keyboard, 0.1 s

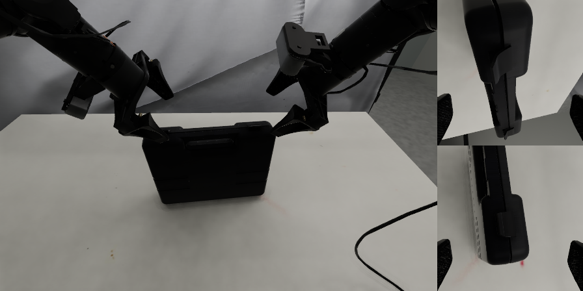R 102 216 340, -56 79 24, 6 -25 97, 96. L -108 217 331, 44 86 25, -4 -25 97, 98. Camera 489, -1 67 74, 100 2 0

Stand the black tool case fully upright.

R> a1
